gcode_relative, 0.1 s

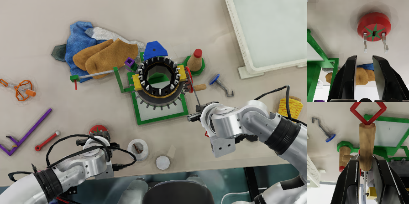R 259 -88 187, 33 11 -94, -30 95 0, 14. L 232 176 83, 49 5 -87, -12 99 -1, 20. Camera 90 39 927, 26 -1 -96, -4 -100 0

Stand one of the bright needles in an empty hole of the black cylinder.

T1 G91 G1 X0.0 Y0.0 Z0.0 A0.0 B0.0 C0.0 S0.0
T2 G91 G1 X0.8 Y0.4 Z0.3 A0.0 B0.0 C0.3 S20.6
